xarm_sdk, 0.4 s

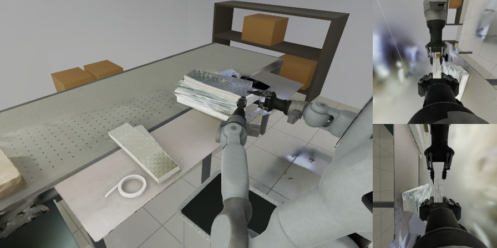R 516 -290 187, 100 9 -1, 1 1 100, 33. L 510 -231 187, 41 -91 -1, 0 1 -100, 32. Camera 67 611 688, 57 -60 -57, -73 -69 0
right.set_servo_cartesian([516.0, -290.3, 187.2, 90.6, 0.3, 95.2])
right.set_gripper_position(276)
left.set_servo_cartesian([509.9, -231.5, 187.4, -90.3, 0.4, -155.9])
left.set_gripper_position(268)

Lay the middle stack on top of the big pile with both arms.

right.set_servo_cartesian([536.6, -322.8, 174.3, 90.2, 0.3, 82.1])
right.set_gripper_position(0)
left.set_servo_cartesian([546.5, -266.4, 174.2, -90.1, -0.1, -169.2])
left.set_gripper_position(0)
